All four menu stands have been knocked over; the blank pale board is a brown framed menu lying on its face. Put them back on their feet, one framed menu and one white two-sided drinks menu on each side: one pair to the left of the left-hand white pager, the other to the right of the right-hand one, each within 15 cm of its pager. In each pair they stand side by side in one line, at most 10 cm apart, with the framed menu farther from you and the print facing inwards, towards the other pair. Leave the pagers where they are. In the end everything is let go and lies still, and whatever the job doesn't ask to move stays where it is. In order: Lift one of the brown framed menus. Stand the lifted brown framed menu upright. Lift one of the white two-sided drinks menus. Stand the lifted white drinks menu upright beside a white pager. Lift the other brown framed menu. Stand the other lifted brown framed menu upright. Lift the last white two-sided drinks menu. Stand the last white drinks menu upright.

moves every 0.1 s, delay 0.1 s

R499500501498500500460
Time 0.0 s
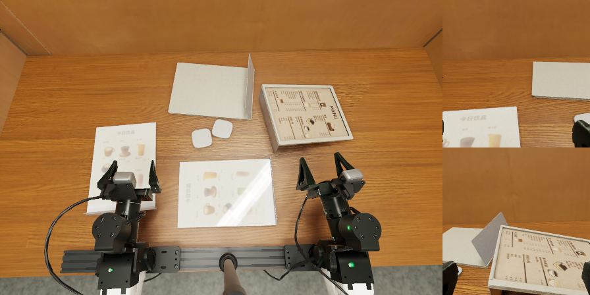C570 R560649297483499599598510517094 L439654294497510599600506502094

R499500501495500501460
R497499505488501501468
R495491508485501502485
R493484514481501502493
R492485519477503501500
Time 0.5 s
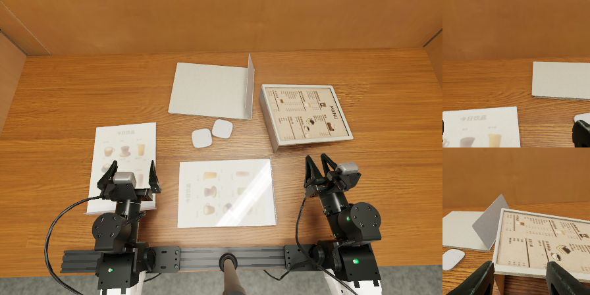C570 R558652298482520596598513516040 L439654294497510599600506502094

R488487527476503500500
R486486532478503498500
R482489538479504497500
R478490541480503495500
R471490547483502494500
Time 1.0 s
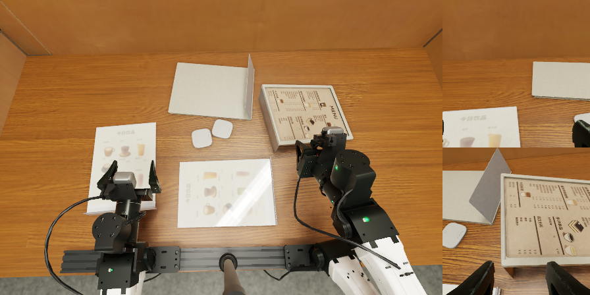C570 R550652310483558580599513511040 L439654294497510599600506502094

R466490551485502494500
R461494556488502493500
R459494560491503492500
R460501563494506489500
R461505564497508486500
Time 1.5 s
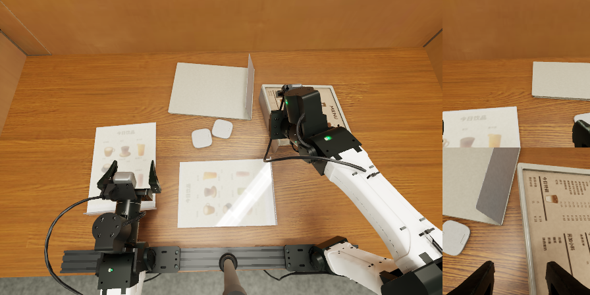C570 R533655332492578562599503510040 L439654294497510599600506502094

R464510564501511483500
R467512563505513481500
R473516557508513481500
R478519551509513481500
R487518541509511484500
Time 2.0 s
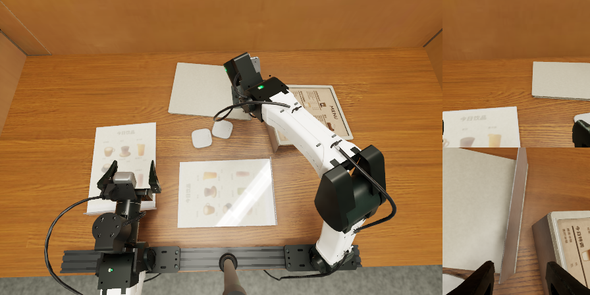C570 R518664356516578561598479501040 L439654294497510599600506502094

R493517534509509487500
R499510524507507492500
R501505518506505495500
R500499512505504498500
R499497509504503499500
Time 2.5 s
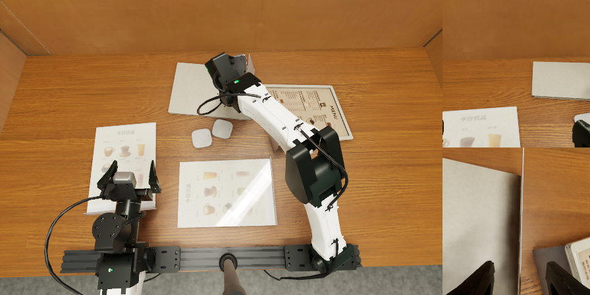C570 R517671364528572563595468494040 L439654294497510599600506502094

R499497507504502499500
R499499506503502499500
R499501505502502499500
R499501505502502499500
R499501504
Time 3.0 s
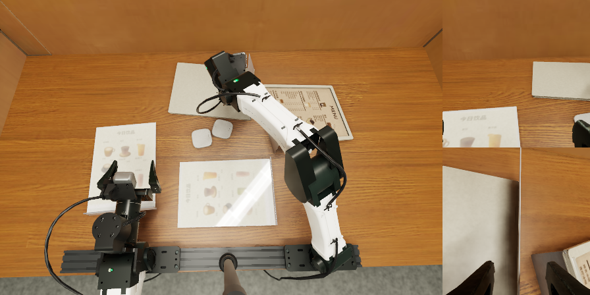C570 R516670365529571564594468492040 L439654294497510599600506502094

R499500502
hold
hold
hold
hold
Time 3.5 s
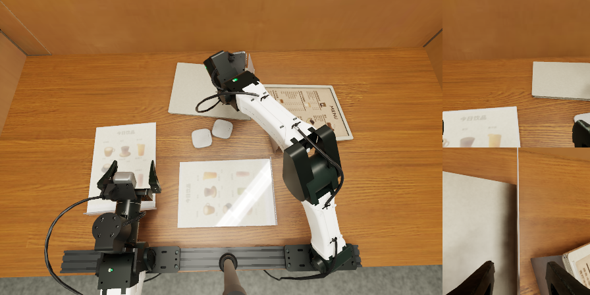C570 R517670366531570565594468490040 L439654294497510599600506502094

R499501499
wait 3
R502505502
R504508505
R507514510
R510519514
R512521516
R515521518
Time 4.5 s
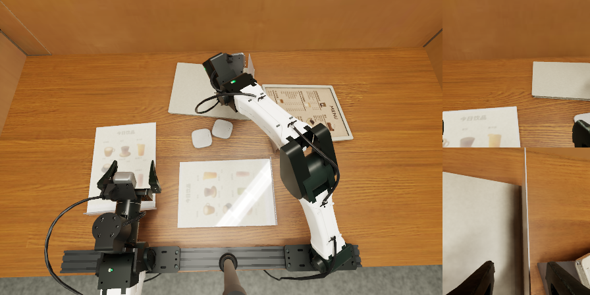C570 R517676369531570565594468490040 L439654294497510599600506502094

R514516518
R511512517
R508507513
R506504510
R505502507
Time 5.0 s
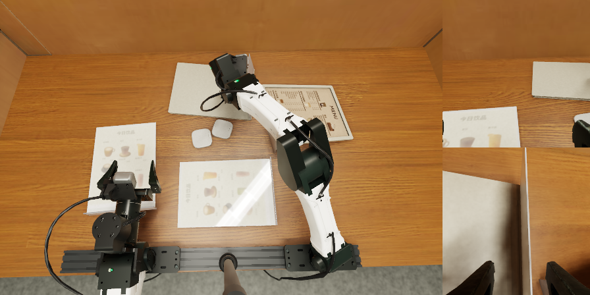C570 R519681373531570564594467490040 L439654294497510599600506502094

R505500506
R505500506
R506500505
R506500505
R505500504
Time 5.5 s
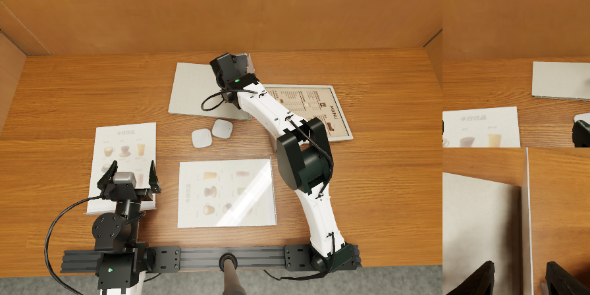C570 R520681374531570565594468490040 L439654294497510599600506502094

R503500502
hold
hold
hold
hold
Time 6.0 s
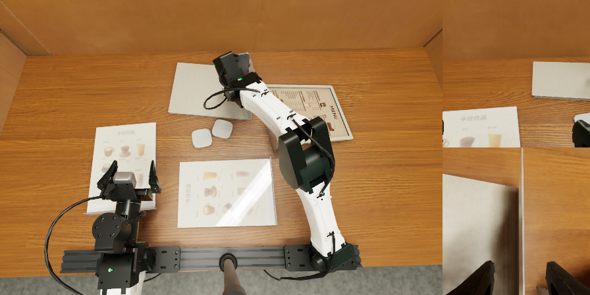C570 R521681374530570564594468491040 L439654294497510599600506502094

hold
R500499500501501500460 L503496499500502502460
R500500500501501500460 L506493498499503504460
R500500500500501500487 L514482495499509511473
L520467491500513517490
L528451486502519524495
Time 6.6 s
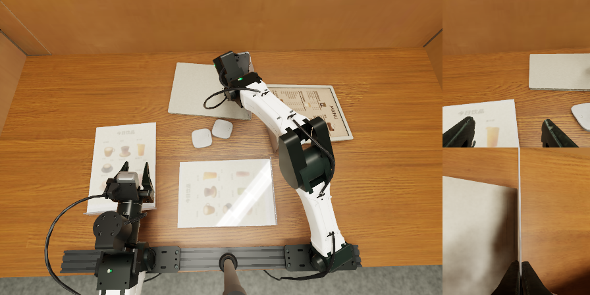C570 R521681375530570565594468491002 L442654293501516599599512497046

L534446481503524529500
R499498499 L535446477504526532500
R499495499 L534448474505528533500
R498487499 L533451472506529533500
R497479500 L532454470507530533500
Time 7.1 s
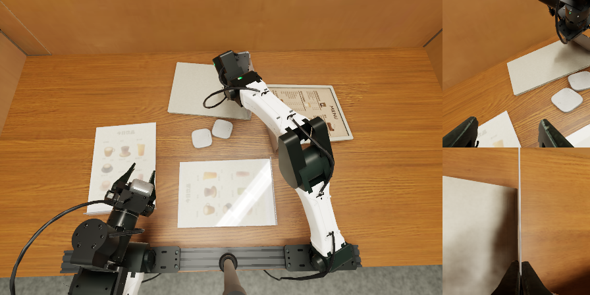C570 R521680375530571564594468491002 L453637284524523594583545467045

R493468501 L532458470507531533500
R489458503503499500498 L530460470507531532500
R485450504505499501498 L526465473507531532500
R481443504506498502498 L522467475508530531500
R477440501503490506498 L520470476508531530500
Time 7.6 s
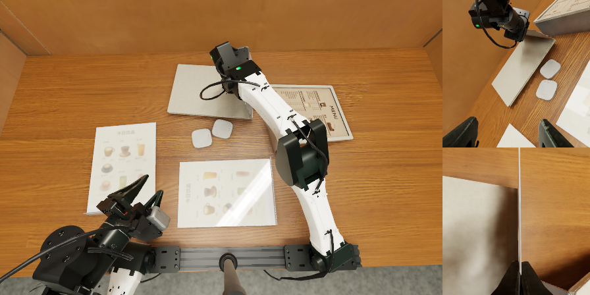C570 R520674373534575557593463494002 L463625272546538580543570443045

R474439497499483511498 L519472477508532529500
R473442494496476516498 L517474479509532527500
R472446493496472520498 L516476481510531524500
R473448489496469522498 L514480485510527519500
R477441484496468524498 L512482487509523515500
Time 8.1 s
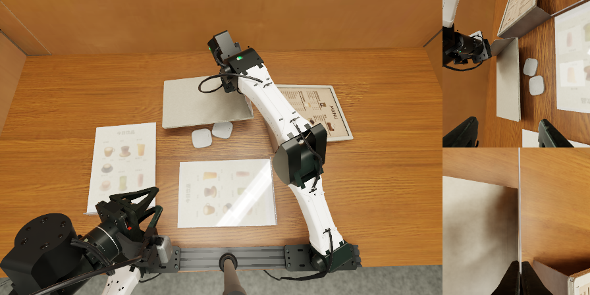C570 R513672369515586549592470525002 L468618264556553563496578438045

R477431480498467526498 L508487491506517511500
R473424477500466528498 L505489494505512508500
R469424470501464530498 L503492497504507504500
R465429465501463531498 L503492498503505502500
R463435460500462532498 L502493498502504500500
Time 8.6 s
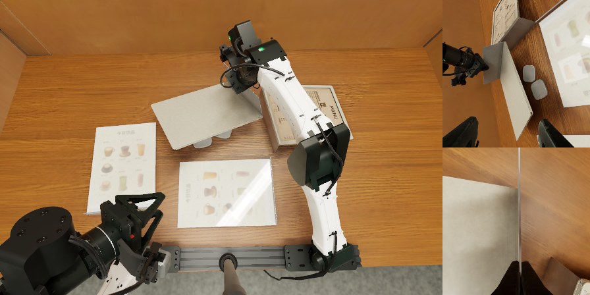C570 R511666362483592536580492559002 L469616262559557557479579442045

R461439458500462533498 L502493498502503500500
R460442454500462534498 L504493498502504499500
R460442450499463535498 L504494498502503499500
R459441446500463536498 L502496499
R459440443499464538498 L501498500
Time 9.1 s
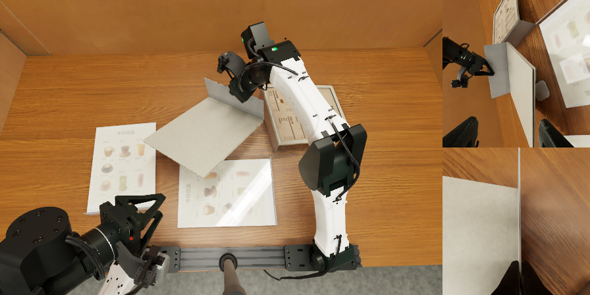C570 R502664349450586512546514587002 L470615261560557556477580444045

R462439443499467539498 L500498501
R465438446499470539498
R471438451499475537498
R475438456498479534498
R479439463498485530498
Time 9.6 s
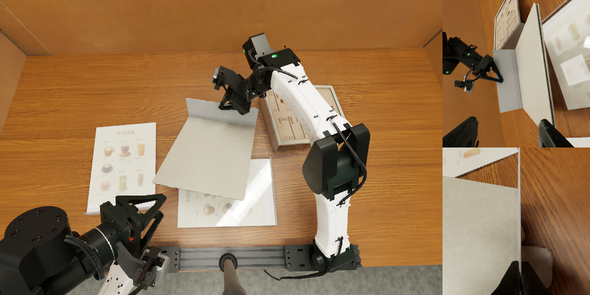C570 R495663338432573493515523596002 L470614262561556556477580444045

R482441469497489527498
R485443474496494524498
R487445477496496521498
R489447478495498519498
R490447480495499519498
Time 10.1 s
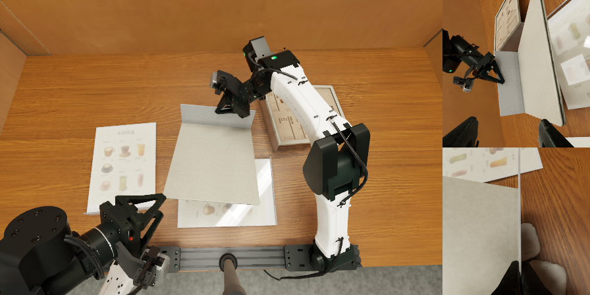C570 R493661335428568488505522597002 L470614262561556556478580444045

R490447480495499518498
R489447480494499518498
R489449483495499518498
R490457485495499516498
R491469487494499513498
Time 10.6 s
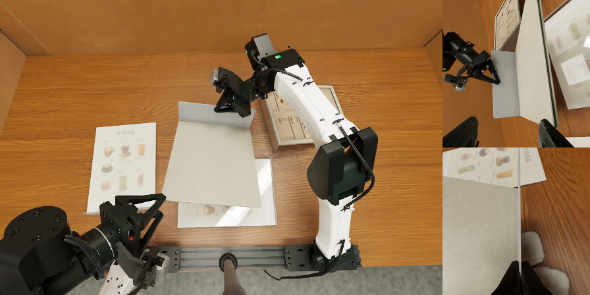C570 R492651332422562489503522598002 L470614262561556556478580444045

R493481491494498511498
R494491493495498508498
R495495496497498506498
R496497498498498504498
R497498499499499503498
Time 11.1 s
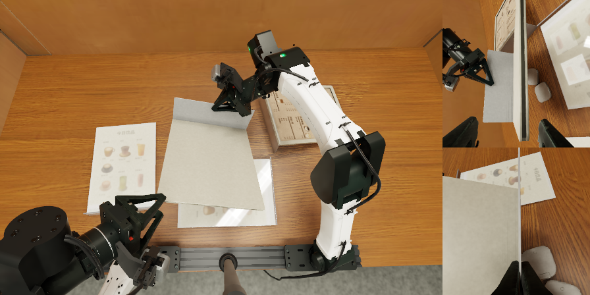C570 R491648330418556485501526596002 L470614262561556556478580444045

R498499500
hold
R500502501
R500502501
R500502501
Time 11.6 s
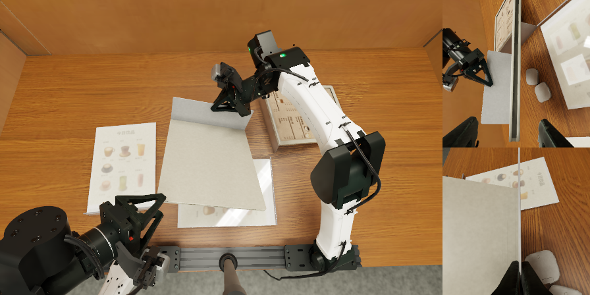C570 R490647329417554484500527596002 L470614262561556556478580444045

R500502501 L505503503500500500489
R500502501 L509505506500500500489
R500502501 L512514514498497500494
R500502501 L510525522496491502500
R500502501 L509527523496490502500
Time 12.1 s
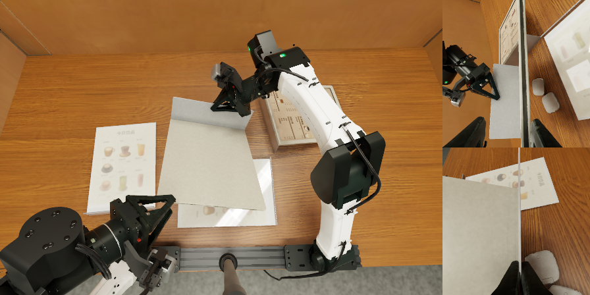C570 R490647329417554485500527596002 L476615263566553553474582449034

R500502500 L508526523496490502500
R500502501 L504522520496490502500
R500502501 L503518515496493502500
R500502500 L501513510497494501500
R501502500 L500510506498496501500
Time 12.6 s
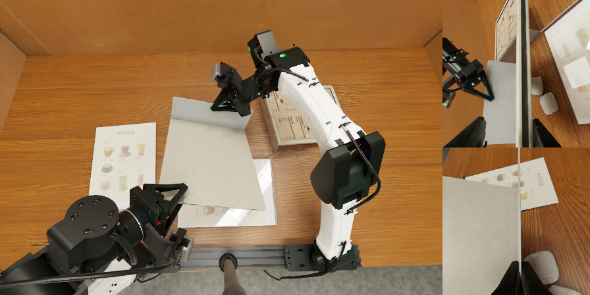C570 R490647330417554485500527596002 L479620269562555555476581446034

R500502500 L499510505498496501500
R500502500 L499509504498497501500
R501502500 L499509504499497501500
L500509504499497501500
L499507503499497501500
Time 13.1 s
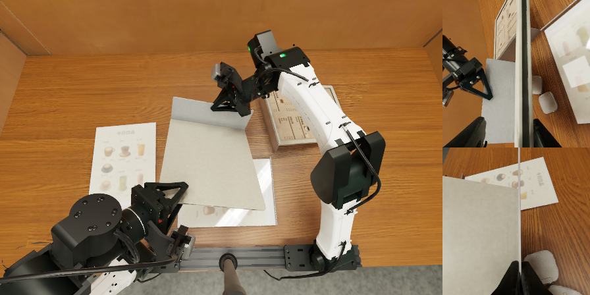C570 R490647330418554485500527596002 L479621269561556556476580445034

L499503502
hold
hold
hold
hold
